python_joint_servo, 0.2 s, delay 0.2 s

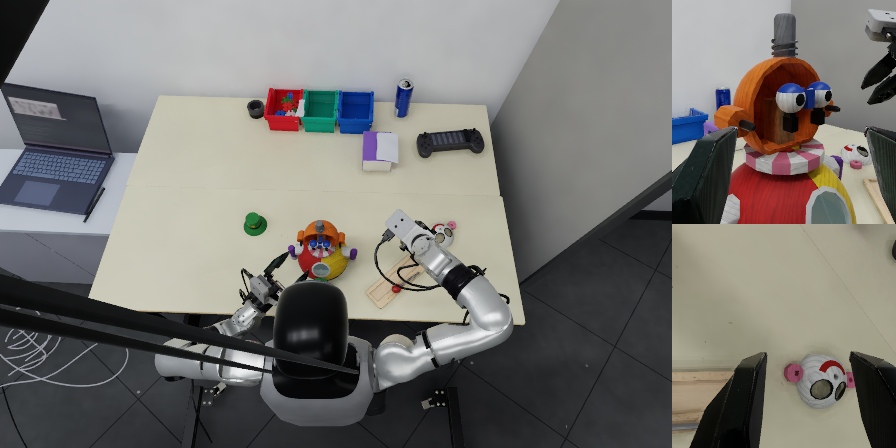R joints -122 -91 115 -24 82 40 -4, 335 -205 179, 69 11 -72, 59 -66 47, 41. L joints -13 66 -58 -22 -36 -49 14, 241 73 183, 69 -66 30, -69 -72 0, 65. Camera -110 -47 1058, 47 3 -88, 2 -100 -2
right.servo_j([-2.137, -1.595, 2.007, -0.416, 1.427, 0.693, -0.071])
right.gripper.move(0.041)
left.servo_j([-0.229, 1.156, -1.016, -0.386, -0.637, -0.857, 0.246])
left.gripper.move(0.065)

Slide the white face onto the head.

right.servo_j([-2.028, -1.529, 2.007, -0.426, 1.714, 0.583, -0.443])
right.gripper.move(0.040)
left.gripper.move(0.064)
